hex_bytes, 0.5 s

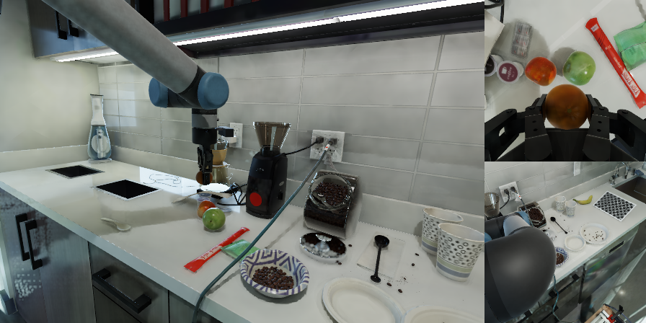R -109 209 714, 1 100 0, 33 0 -94, 45. Camera 378, 1 21 98, 100 -4 0

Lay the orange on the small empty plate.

AFCE2C7F47F77F15137A3
